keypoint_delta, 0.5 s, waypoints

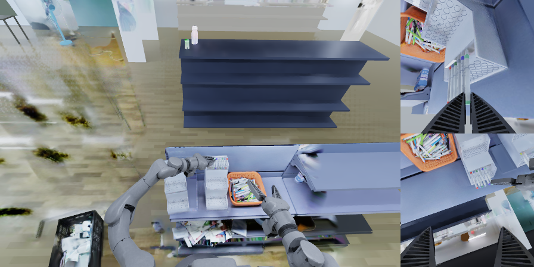R 297 763 421, -7 36 93, -95 -32 5, 119. L 100 946 694, 67 52 52, -61 -2 80, 9. Camera 1309, 1 71 70, 100 -2 0

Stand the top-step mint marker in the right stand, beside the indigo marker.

L500504499504499495497499504
